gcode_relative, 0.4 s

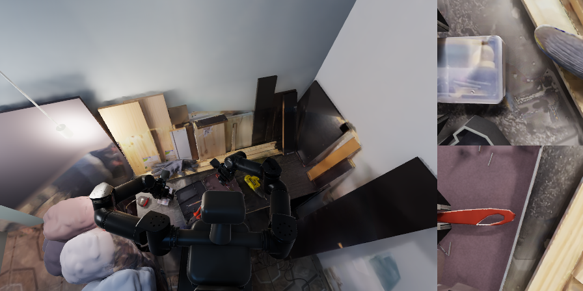R 401 -31 26, 0 0 -100, 70 -72 0, 14. L 286 352 23, 0 0 -100, -16 -99 0, 85. Camera -95 18 1393, 50 0 -87, 3 -100 2

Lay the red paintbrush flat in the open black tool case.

T1 G91 G1 X0.0 Y0.0 Z-2.8 A0.0 B0.0 C0.0 S0.0
T2 G91 G1 X-0.9 Y-1.0 Z0.0 A0.0 B0.0 C0.0 S86.0
